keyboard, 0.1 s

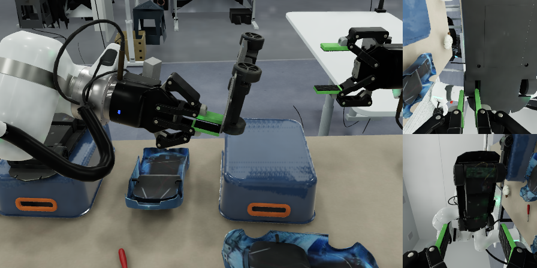R 212 267 665, -100 0 -3, 0 100 -1, 76. L 19 318 558, 97 19 -16, 20 -98 -1, 17. Camera 571, 0 52 86, 100 0 0

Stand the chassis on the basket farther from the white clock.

R> a7 L> a1 r1 w1 q1 l1 x17
